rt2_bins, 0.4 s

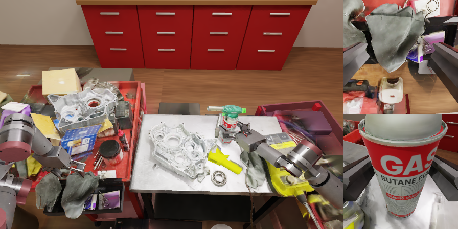R 588 -184 118, 83 36 -42, 40 -91 1, 66. L 324 469 98, 4 0 -100, 1 -100 0, 82. Camera -7 45 857, 66 4 -75, 4 -100 -1

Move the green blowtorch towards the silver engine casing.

0 136 137 120 128 129 178 99 128 128 128 128 128 128 2
